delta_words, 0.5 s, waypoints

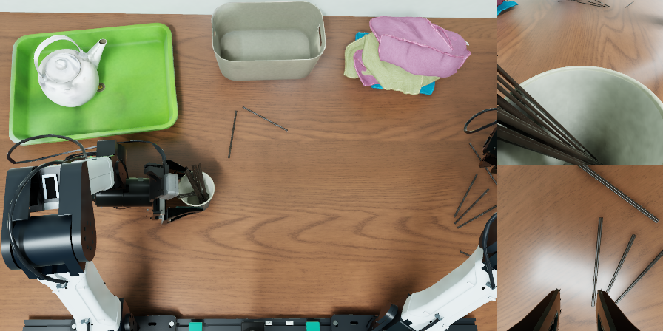R 522 803 283, 0 100 2, 83 2 -55, 21. L -81 840 230, 97 23 7, 7 0 -100, 66. Camera 904, 3 94 33, 100 -3 0

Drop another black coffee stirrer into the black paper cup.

R right 8 down 19 near 8 tipnear 1 cw 1 open 1 L near 1 tipaway 0 close 1
